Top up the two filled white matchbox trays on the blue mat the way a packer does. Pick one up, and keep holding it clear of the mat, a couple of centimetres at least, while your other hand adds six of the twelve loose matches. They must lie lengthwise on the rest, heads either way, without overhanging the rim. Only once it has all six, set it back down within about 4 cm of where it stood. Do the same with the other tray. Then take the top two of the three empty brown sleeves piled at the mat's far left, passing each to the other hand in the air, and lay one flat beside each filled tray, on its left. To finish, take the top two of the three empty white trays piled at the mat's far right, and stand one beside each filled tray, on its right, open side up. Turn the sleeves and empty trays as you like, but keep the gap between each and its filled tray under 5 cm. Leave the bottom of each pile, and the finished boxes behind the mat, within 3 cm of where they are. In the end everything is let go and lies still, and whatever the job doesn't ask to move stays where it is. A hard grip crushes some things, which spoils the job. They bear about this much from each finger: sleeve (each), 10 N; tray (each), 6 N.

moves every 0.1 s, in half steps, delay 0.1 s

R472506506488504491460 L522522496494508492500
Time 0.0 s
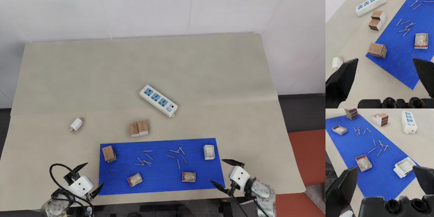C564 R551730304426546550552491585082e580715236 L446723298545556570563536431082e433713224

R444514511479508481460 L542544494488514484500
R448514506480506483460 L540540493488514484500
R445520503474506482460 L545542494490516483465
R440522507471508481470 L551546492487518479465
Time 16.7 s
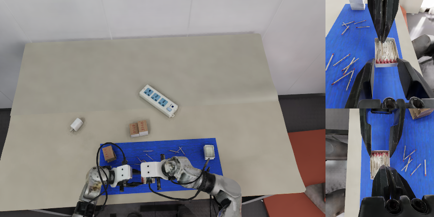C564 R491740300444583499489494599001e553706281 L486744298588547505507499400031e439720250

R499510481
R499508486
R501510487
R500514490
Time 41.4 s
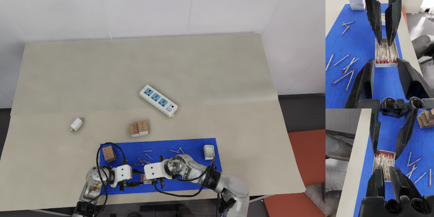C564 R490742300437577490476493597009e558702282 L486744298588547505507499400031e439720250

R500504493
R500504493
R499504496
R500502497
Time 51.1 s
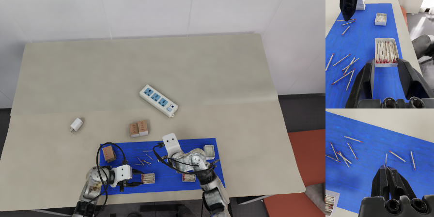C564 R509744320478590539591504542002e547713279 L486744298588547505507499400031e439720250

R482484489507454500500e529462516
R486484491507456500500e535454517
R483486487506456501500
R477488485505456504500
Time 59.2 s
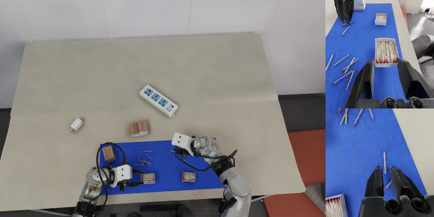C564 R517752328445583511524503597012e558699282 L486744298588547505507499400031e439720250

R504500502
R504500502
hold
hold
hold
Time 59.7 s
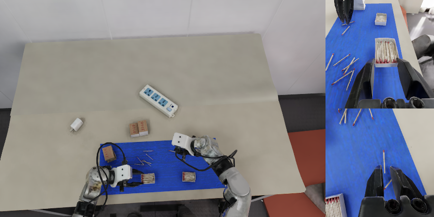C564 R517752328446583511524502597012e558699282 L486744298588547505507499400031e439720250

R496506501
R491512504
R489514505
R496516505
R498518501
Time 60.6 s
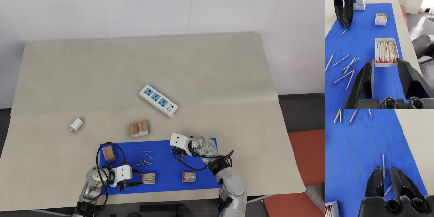C564 R516755329446583512523501597012e555701283 L486744298588547505507499400031e439720250

R504514495497502500495
R504512492497502500495
R504512492494502499495
R503512490
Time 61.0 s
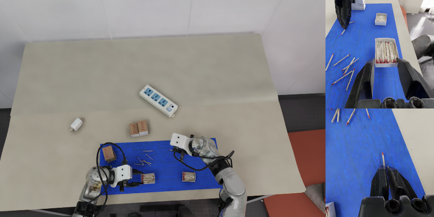C564 R516755329445583514524500597002e556701282 L486744298588547505507499400031e439720250

R503514490
R503512490
R501512492
R501512492496500498509
R501510492
R501510492
R501510492
R501510492
R501510492
R501510492
R501510492
R501510492
R501510492
R495484489497498500500
R488458487499494498500
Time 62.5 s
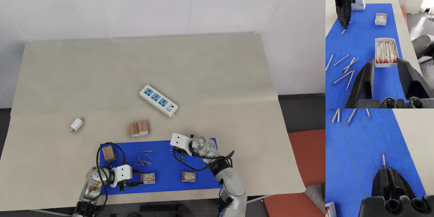C564 R516755329446583513524500597001e556701282 L486744298588547505507499400031e439720250

R461434464502482499500
R434414451507472502500
R425428441508470504500
R429446443508472504500
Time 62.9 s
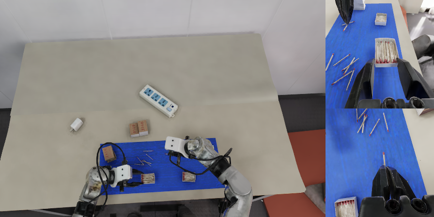C564 R510746322447584506512500599001e559696283 L486744298588547505507499400031e439720250

R437458452506478505500
R456466470505486504500
R458474474505488504500
R459478478506488505500
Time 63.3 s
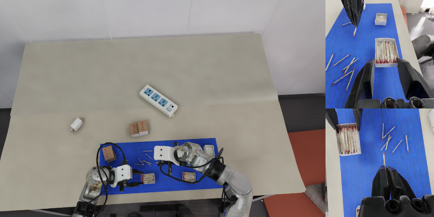C564 R501742313447585501500499600001e558694283 L486744298588547505507499400031e439720250

R459478478506488505500
R467480485506490505500
R472480489506492505500
R476482491506494505500
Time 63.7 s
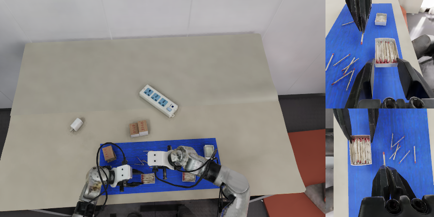C564 R496741309446584499494498600001e556694284 L486744298588547505507499400031e439720250

R477482492505494504500
R478482494504494505500
R478482494504494505500
R480484493504494505500
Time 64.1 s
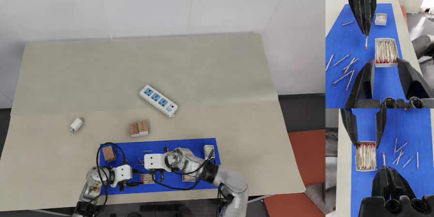C564 R494741307446584498491497600001e555694285 L486744298588547505507499400031e439720250

R483484497504496505500
R488486501504498505500
R491486504
R491486504
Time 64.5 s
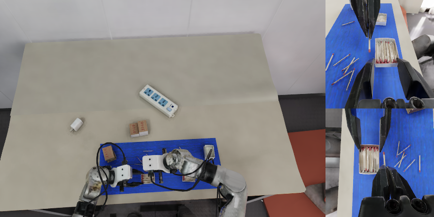C564 R493740306446584497489497599001e554694285 L486744298588547505507499400031e439720250

R491486504
R491486504
R492488503
R494490502
R496494501
R498496501
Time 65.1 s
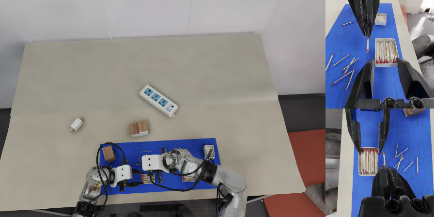C564 R492739306445583498489495599001e554693285 L486744298588547505507499400031e439720250

hold
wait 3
R499504488500502500500
R497508480500504500500
R497510472499506498500
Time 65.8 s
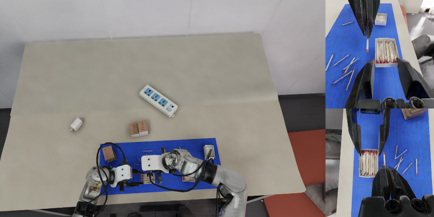C564 R491739305444583498489494599001e554693285 L486744298588547505507499400031e439720250

R499510478499506498500
R500510483
R501512484
R499514486499504498500
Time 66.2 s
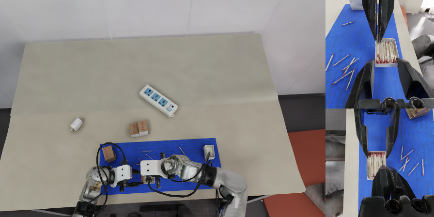C564 R490740302444583500491494599001e555695284 L486744298588547505507499400031e439720250

R501510487
R501512492
R501514492
R501514494499502498514
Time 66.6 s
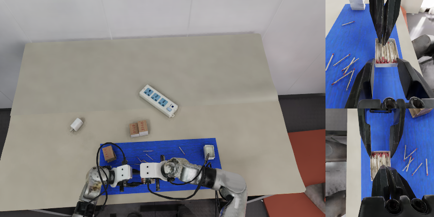C564 R490741301445583501493494600001e555696284 L486744298588547505507499400031e439720250

R499510496499502498507
R501508494
R502508496
R502506496
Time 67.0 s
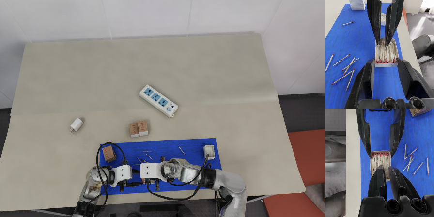C564 R490742301445583502494494600007e555697284 L486744298588547505507499400031e439720250

R502506496
R502504496
R500504497
hold
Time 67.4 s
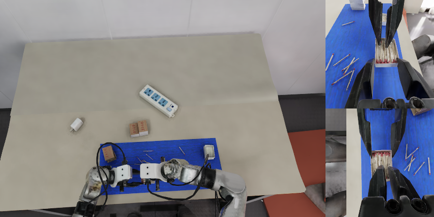C564 R490742300445583501494495600007e555697284 L486744298588547505507499400031e439720250

hold
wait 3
R514488512500508500500
R527476523500518500500
R542476534500532503500
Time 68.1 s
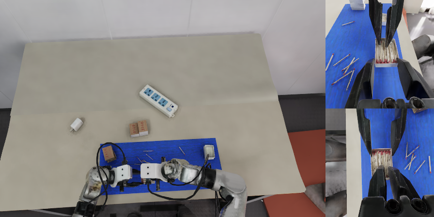C564 R492742301446584502497495600007e556697284 L486744298588547505507499400031e439720250

R548480539498538504500
R554490543498544504506
R551494542498544504506
R552500544500546503500
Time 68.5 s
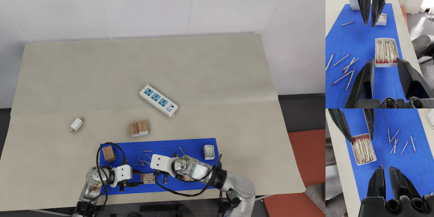C564 R501740307447584513520497598010e561697281 L486744298588547505507499400031e439720250

R553502545500546503500
R553506545498546501500
R555508544500546503500
R555512544500546503500
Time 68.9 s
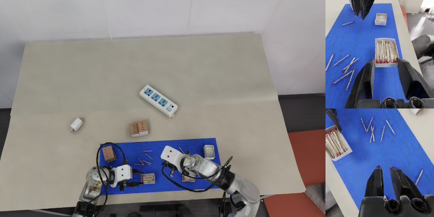C564 R510742314452583526545498589012e565699278 L486744298588547505507499400031e439720250

R556514546500546503500
R535506531500530503500
R533508528498528501500
R532510526500526500500
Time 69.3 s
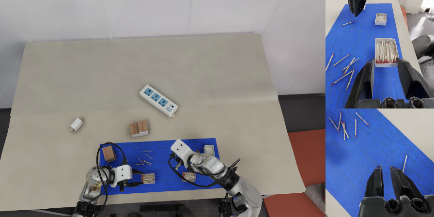C564 R518745319458584535564500577012e567702276 L486744298588547505507499400031e439720250

R533512528500528500500
R520506517501518502500
R511506515501516504500
R509508513501514504500
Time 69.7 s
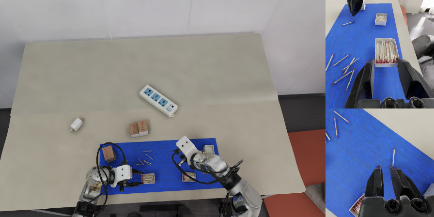C564 R523748323464584540574500567012e567704275 L486744298588547505507499400031e439720250

R509510513501516502500
R508508511501514502500e494518495
R507508510501512502500
R511506512503512500500
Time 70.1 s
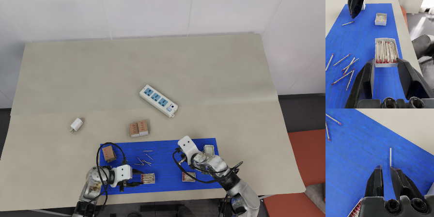C564 R523750324465584542579502561012e566706274 L486744298588547505507499400031e439720250

R516506515503512498500
R510502510502508499500
R506498508
R502496506
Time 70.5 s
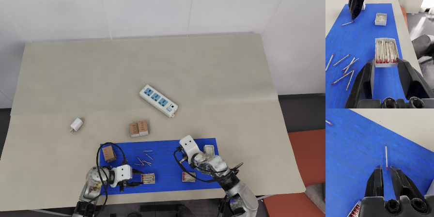C564 R525752325468584543583502556012e565708274 L486744298588547505507499400031e439720250

R501498504
R500498503
R501496504
R501496504
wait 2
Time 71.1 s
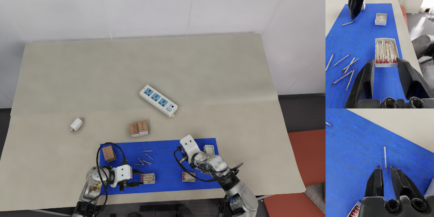C564 R525752325469584544583502556012e565708274 L486744298588547505507499400031e439720250

hold
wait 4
R498506507
R495512514
R495516516
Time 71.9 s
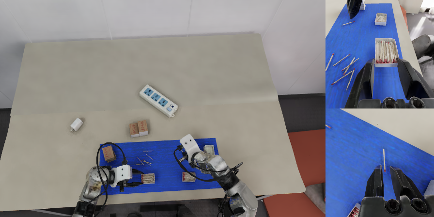C564 R525752326469584545583501555012e565708274 L486744298588547505507499400031e439720250

R494520509
R496520505
R498518501
R500518497
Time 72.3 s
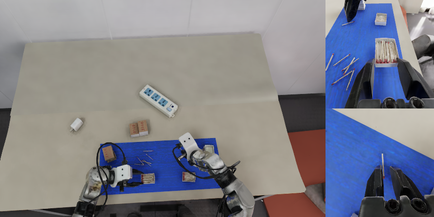C564 R524754329469584545583501555012e563708275 L486744298588547505507499400031e439720250

R502518493
R501516492498500501495
R501514492498500501495
R500512490497498500495
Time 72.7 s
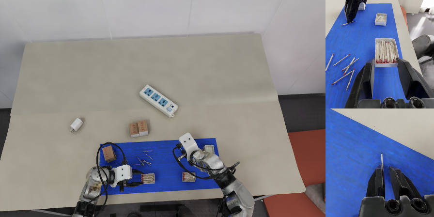C564 R525755329469583547584501555008e563709275 L486744298588547505507499400031e439720250

R501512487496498498495
R501514487
R501512487
R502512489
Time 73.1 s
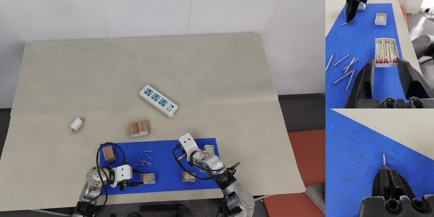C564 R524755329468582547583500555000e563709275 L486744298588547505507499400031e439720250

R501512492
R501512492
R501510492
R501510492
R501510492
R501510492
R501510492
R501510492
R501510492
R501510492
R501510492
R496488491494496499500
R490468493494494499500
R479454485497480500500
R467444489504468502500
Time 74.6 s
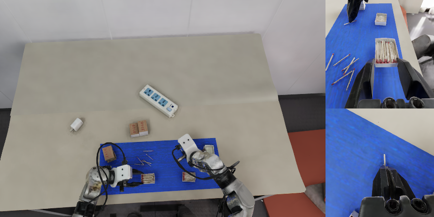C564 R524754327469585543581501558000e563708276 L486744298588547505507499400031e439720250

R458446484507458502500
R456458478506456501500
R456464478507456500500
R455466479507456500500
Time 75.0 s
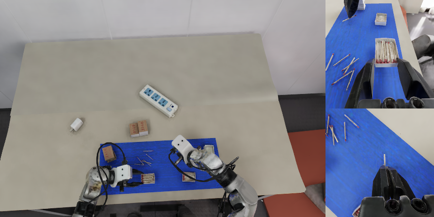C564 R517747323459584534565501576000e564703278 L486744298588547505507499400031e439720250

R452466478508456501500
R452468478508458501500
R452472478508458501500
R452474478508456501500
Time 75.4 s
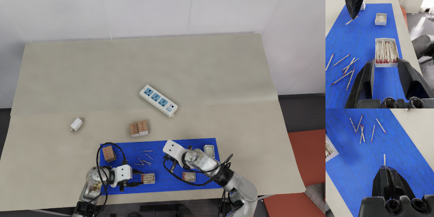C564 R510743317451584523543500590000e563699280 L486744298588547505507499400031e439720250

R448476476508456501500
R447476475510456503500
R448480476508458504500
R455482483507464502500
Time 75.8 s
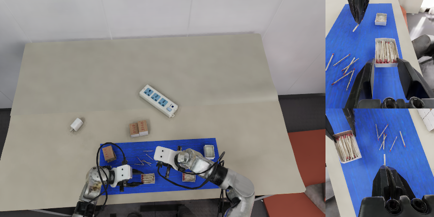C564 R502741312447584511519499598000e560696282 L486744298588547505507499400031e439720250

R462484488507470502500
R476484498507482502500
R480486500507486502500
R480486500507488502500
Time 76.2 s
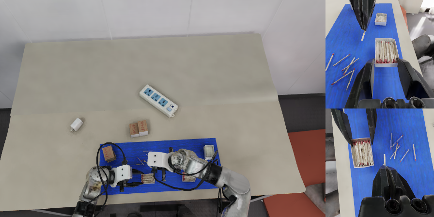C564 R497740308446584503502498600000e557695284 L486744298588547505507499400031e439720250

R477486499508486504500
R478488501506486505500
R478486501506486505500
R478486501505486504500
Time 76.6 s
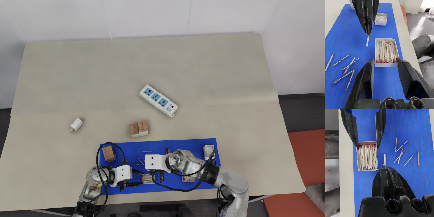C564 R494740306446584499495498600000e556695284 L486744298588547505507499400031e439720250

R481486501507490502500
R485486506505494504500
R492486509506498505500
R490486510506498505500
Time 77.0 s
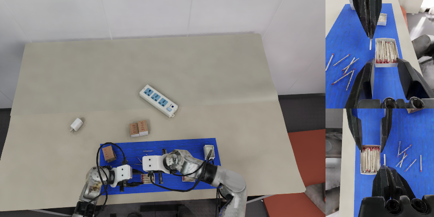C564 R492740305446584496490498599000e554694285 L486744298588547505507499400031e439720250

R492486509506498505500
R493486510505500504500
R493488508
R495492506
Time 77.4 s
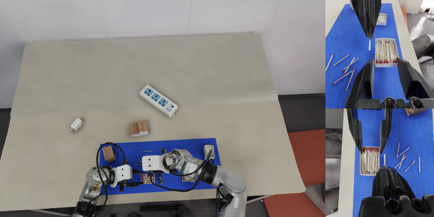C564 R492739306445584497489496599000e554694285 L486744298588547505507499400031e439720250

R497496502
R498496501
hold
hold
